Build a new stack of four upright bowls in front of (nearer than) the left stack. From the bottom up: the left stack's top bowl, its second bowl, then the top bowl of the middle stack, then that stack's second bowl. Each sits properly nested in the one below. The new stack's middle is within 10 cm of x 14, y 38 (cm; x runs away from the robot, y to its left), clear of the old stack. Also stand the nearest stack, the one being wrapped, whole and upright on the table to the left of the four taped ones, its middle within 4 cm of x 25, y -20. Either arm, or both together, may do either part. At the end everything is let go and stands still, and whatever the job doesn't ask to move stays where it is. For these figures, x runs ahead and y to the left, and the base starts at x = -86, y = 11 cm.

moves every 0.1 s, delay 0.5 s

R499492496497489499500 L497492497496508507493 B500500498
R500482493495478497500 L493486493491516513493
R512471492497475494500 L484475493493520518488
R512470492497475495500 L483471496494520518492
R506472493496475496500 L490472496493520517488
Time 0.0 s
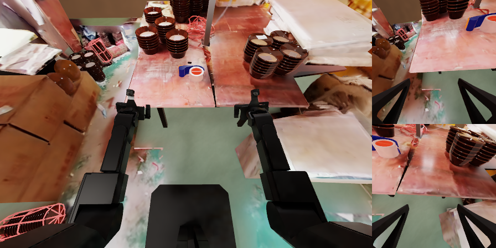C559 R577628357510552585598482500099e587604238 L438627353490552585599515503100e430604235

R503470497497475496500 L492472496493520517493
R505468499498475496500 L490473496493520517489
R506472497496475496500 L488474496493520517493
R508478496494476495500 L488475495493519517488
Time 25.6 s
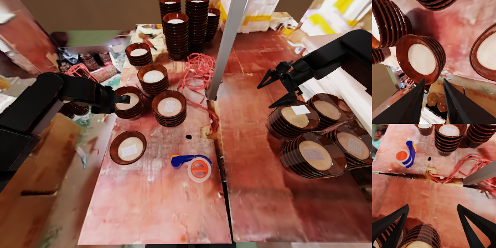C560 R575593338440579491486500599099e627538281 L423608340499591541500541409038e383561259

L501507499
L503513498
L503518497
L502519499
L499515502500499500486
L499513503499499500486
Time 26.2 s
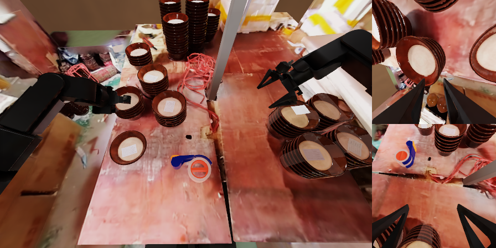C560 R575593338440579491486500599099e627538281 L423610340500591541500541409038e383562259

L499509504499500500481
L499506505500500500490
L498501504501500501495
L499499502
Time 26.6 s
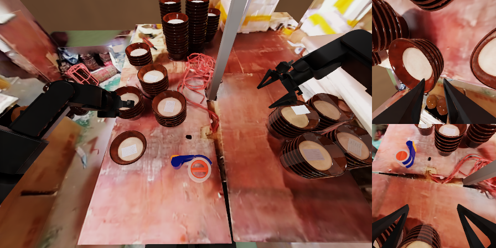C560 R575593338440579491486500599099e627538281 L424616340500591541500541409031e384564258

L500498502
L500498502
L500498502
L500498502
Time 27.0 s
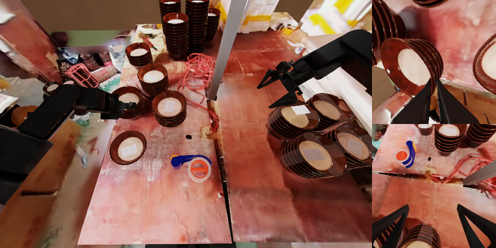C560 R575593338440579491486500599099e627538281 L424619341500591541501541409012e385565259

L500498502500500500488
L500498502500500500488
L500499500500500500495
hold
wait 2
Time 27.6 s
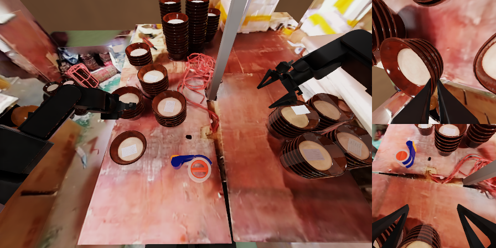C560 R575593338440579491486500599099e627538281 L424619341500591541500541409005e385565259

hold
hold
hold
L500492504503500500496
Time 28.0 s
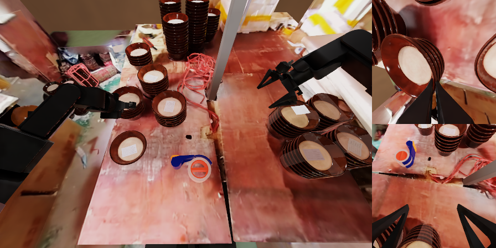C560 R575593338440579491486500599099e627538281 L424618342500591541500541409005e385565260

L499485508505500500496
L499473509505500500496
L498464508503500500496
L499444511504500499496
L497430512506500500496
L496443486507499502496
L496463459506499502496
L503490433502502502496
L508501428502502502496
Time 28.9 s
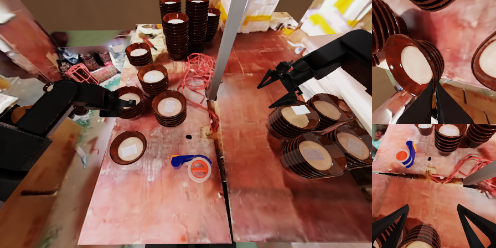C560 R575593338440579491486500599099e627538281 L427608341502592539500539408005e383562259

L511498430503502501496
L510496430503503502496
L509502433503503502496e485476454
L510508436503503501496e489478456
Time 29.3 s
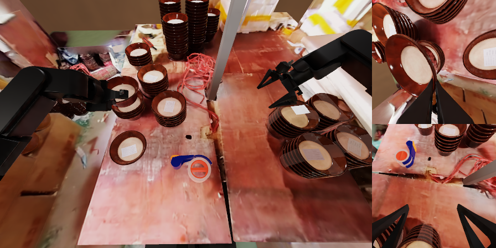C560 R575593339440579491486500599099e627538281 L428600325501591542503542409005e378558249

L508519451501503501496
L507526469
L503520491
L504517496
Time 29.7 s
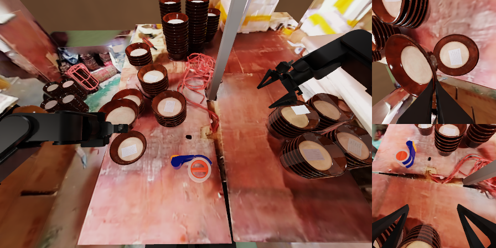C560 R575593338440579491486500599099e627538281 L432603301500590544503544410005e374555232

L499508501
L497501502
L498498502
L499497502
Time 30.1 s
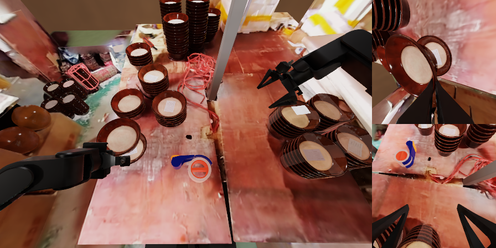C560 R575593338440579491486500599099e627538281 L434614286501590544500544410005e373554220

L499497502
L499497502
L499497502
L499497502
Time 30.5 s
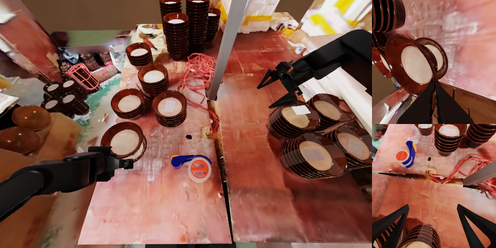C560 R575593338440579491486500599099e627538281 L434616287500590544500544410005e374556219

L499497502
L499498501
hold
L500498501
L500498501
L500498501
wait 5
L499512497500500499496
L497524494500500498496
L495533490497499498496
L496536491497498499496
L499530494497498500496
L501526493497498499496
L501520495
L499516495497499500496
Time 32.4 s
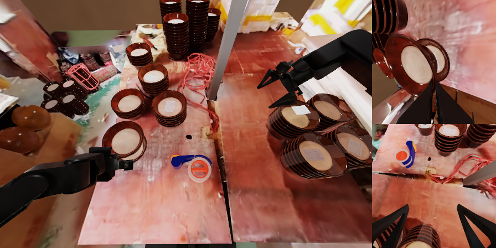C560 R575593338440579491486500599099e627538281 L433621287503588547500547412005e375557217

L499511496498500500534
L501509496498500500534
L501507495497499500526
L502507494497500499506
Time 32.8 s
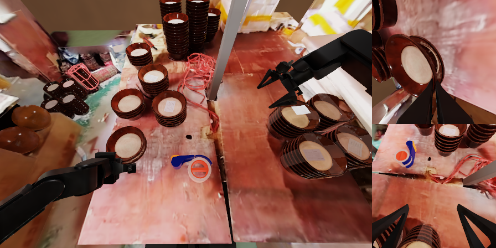C560 R575593338440579491486500599099e627538281 L433629286502588547501547412005e377560215

L503507495
L501507496
L501506496
L500504498
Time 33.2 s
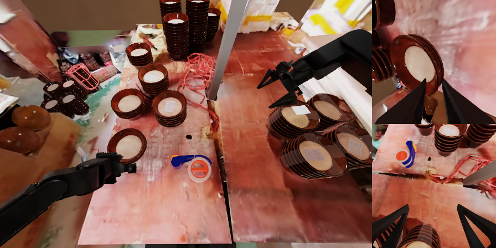C560 R575593338440579491486500599099e627538281 L432629287502588547501547412038e377561215

L500502499
hold
hold
hold
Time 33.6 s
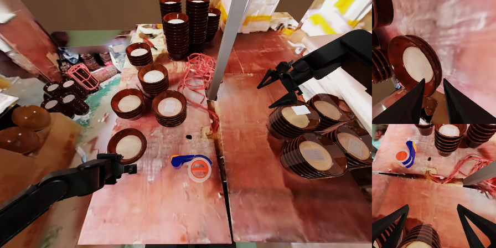C560 R575593338440579491486500599099e627538281 L433631285503589546501546411038e377561215

hold
L500483499
L500467498
L503451519503501502500
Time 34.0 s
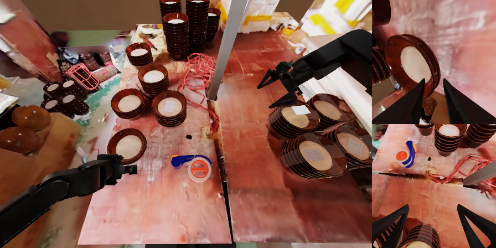C560 R575593338440579491486500599099e627538281 L433631285502589545501545411038e377560216

L504446537503502503500
L510454565506502501500
L512468573505501501500
L515483572
L514488569
L510487569500499502500
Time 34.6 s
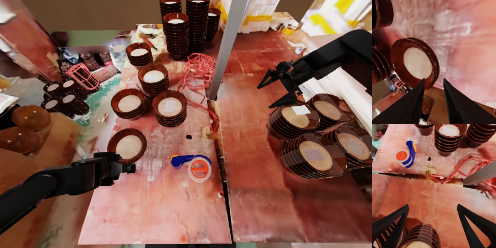C560 R575593339440579491486500599099e627538281 L435619288503592540503540408038e377560222

L510487568499498502500
L512487569
L511488567498498500500e523483561
L509488567497498501500e523476560
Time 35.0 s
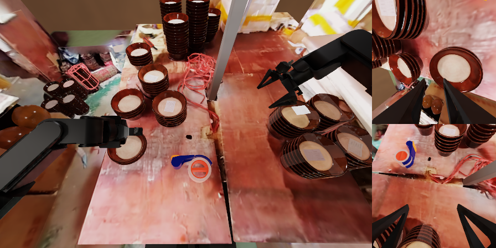C560 R575593338440579491486500599099e627538281 L442607320503590544500544410038e384567248

L506487568498498503500
L510491567498498501500
L511495564497498501500
L505507551497497501500
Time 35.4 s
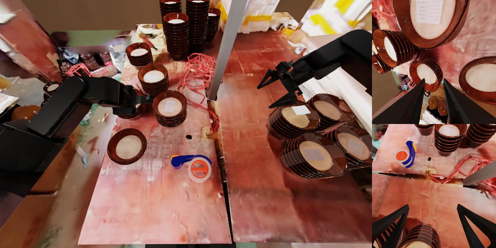C560 R575593338440579491486500599099e627538281 L448602343503590543500543410038e393567270

L502518540498497501500
L497527516497498501500
L495526501496498501500
L494514498
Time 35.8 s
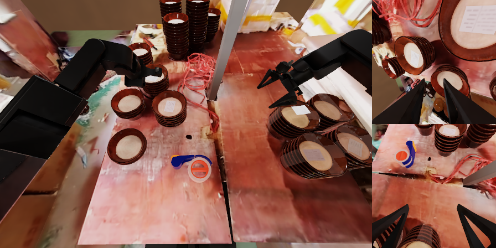C560 R575593338440579491486500599099e627538281 L454596373502590543499543410038e406558292

L495509497
L497506497
L498506497
L498506497
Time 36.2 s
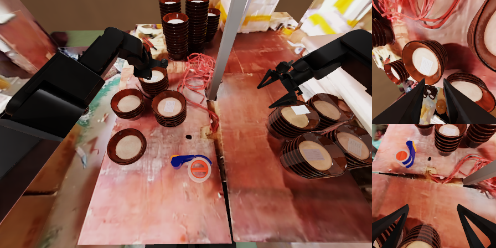C560 R575593338440579491486500599099e627538281 L455601381501591542500542409038e413553299

L498506497
L498505498
L499502499
hold
hold
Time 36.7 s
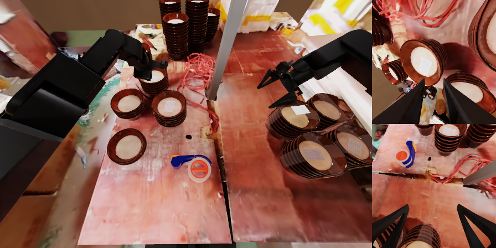C560 R575593338440579491486500599099e627538281 L454603381500591541500541409038e413554299

L498508498
L496516497
L496521496
L495520498
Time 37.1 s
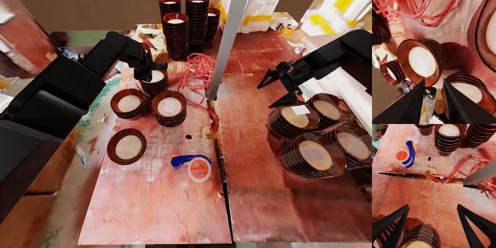C560 R575593338440579491486500599099e627538281 L454604380500591541500541409038e413554299

L495515502500499501486
L497512504500499500486
L500509503499500500482
L502506503499500500490
L502501504500500500495
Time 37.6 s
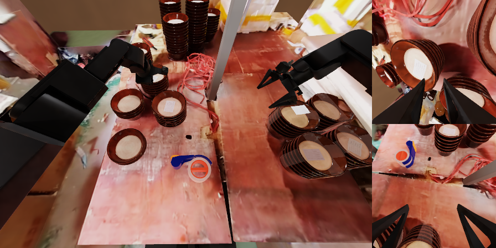C560 R575593338440579491486500599099e627538281 L453611380500591541500541409034e414556298

L501499502
L501499501
L502498502
L501498502
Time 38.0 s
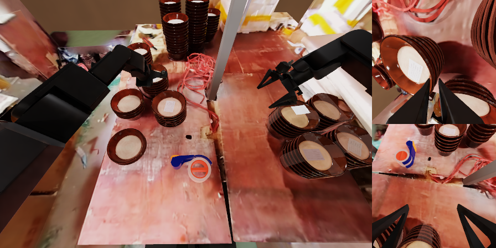C560 R575593338440579491486500599099e627538281 L453615381500591541501541409012e414556299

L501498502
L501498501500500500488
L501498501500500500488
L502497502501500500494
L501497502501500500494
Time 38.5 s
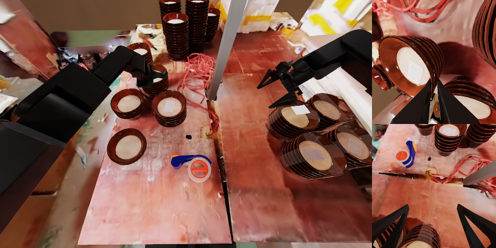C560 R575593338440579491486500599099e627538281 L453615381500591540501540409012e415556299

L502497501501500500494
L501497501
L501497501
L501497501
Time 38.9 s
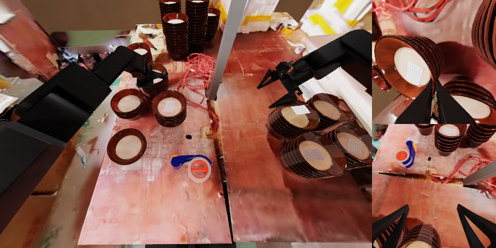C560 R575593338440579491486500599099e627538281 L453616381500592540501540408007e415556299

L501498501
L501498501
L501498501
L501498501
hold
L501498500
hold
L501498500500501499514
L501498500500501499508
L499496499500500500506
L496498497
L497500497499500500495
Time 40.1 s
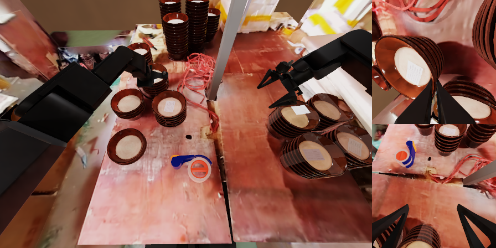C560 R575593338440579491486500599099e627538281 L453615381499592540501540408008e415556299

L495502497499499500495
L494503498
L495503497
L495504497
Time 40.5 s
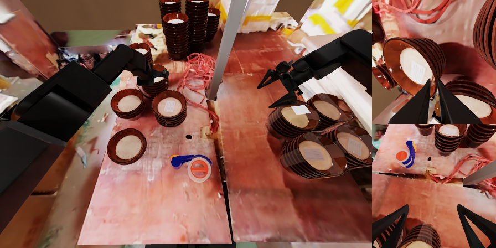C560 R575593338440579491486500599099e627538281 L454613382500591542500542409015e415556299

L495504497
L496502498499500499490
L497503498499500499490
L497503499
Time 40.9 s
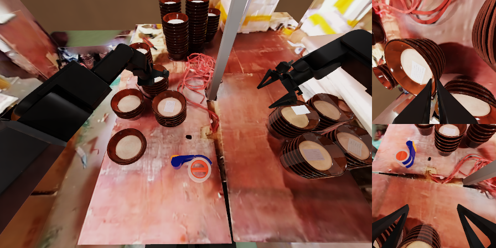C560 R575593338440579491486500599099e627538281 L454613382499591542500542409010e415556299

L496503498
L497503498
L497503498
L497503498
L497502499
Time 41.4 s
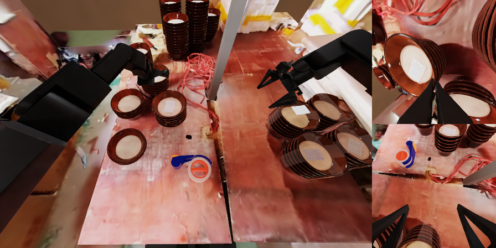C560 R575593339440579491486500599099e627538281 L454613382500591542500542409004e415556299

L498502499
L498502499
L498502499
L498502499
L498502499
L499501499
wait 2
L500494503502500501497
L500487506505500501497
